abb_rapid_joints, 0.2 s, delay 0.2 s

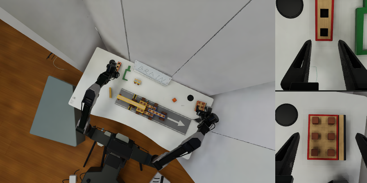R joints -25 142 -107 8 26 -22, 562 -520 80, 70 10 -70, 14 -99 0, 94. L joints -2 137 -104 22 2 -4, 544 311 74, 49 1 -87, 4 -100 1, 46. Camera 330 -4 1430, 10 4 -99, 41 -91 0
T_ROB_R: MoveAbsJ [-25.0,142.3,-107.2,7.7,25.7,-22.0], vmax, fine, tool0;
T_ROB_R: g_MoveTo 93.5;
T_ROB_L: MoveAbsJ [-2.3,136.8,-104.1,21.7,2.3,-4.5], vmax, fine, tool0;
T_ROB_L: g_MoveTo 46.0;

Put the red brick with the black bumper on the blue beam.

T_ROB_R: MoveAbsJ [-24.7,144.3,-109.4,8.0,24.6,-21.8], vmax, fine, tool0;
T_ROB_R: g_MoveTo 94.2;
T_ROB_L: MoveAbsJ [-2.1,136.6,-103.8,21.1,2.4,-4.4], vmax, fine, tool0;
T_ROB_L: g_MoveTo 46.3;
